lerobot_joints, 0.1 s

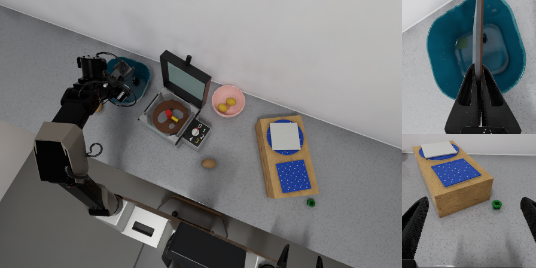R joints 0 -1 -1 0 0 -1, 131 -337 205, 99 4 -11, 4 -100 -1, 100. L joints 18 105 -85 23 -6 39, 441 464 217, 65 17 -74, -27 -85 -44, 6. Camera 204 38 907, 22 9 -97, 38 -92 0
{"right_j1.pos": 0.2, "right_j2.pos": -0.5, "right_j3.pos": -1.4, "right_j4.pos": -0.4, "right_j5.pos": -0.1, "right_j6.pos": -1.0, "right_grip.pos": 100, "left_j1.pos": 18.2, "left_j2.pos": 104.5, "left_j3.pos": -84.9, "left_j4.pos": 23.5, "left_j5.pos": -6.2, "left_j6.pos": 39.1, "left_grip.pos": 6}

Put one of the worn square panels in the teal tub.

{"right_j1.pos": 0.2, "right_j2.pos": -0.5, "right_j3.pos": -1.4, "right_j4.pos": -0.4, "right_j5.pos": -0.1, "right_j6.pos": -1.0, "right_grip.pos": 100, "left_j1.pos": 20.1, "left_j2.pos": 107.0, "left_j3.pos": -81.9, "left_j4.pos": 17.6, "left_j5.pos": -4.2, "left_j6.pos": 42.7, "left_grip.pos": 0}
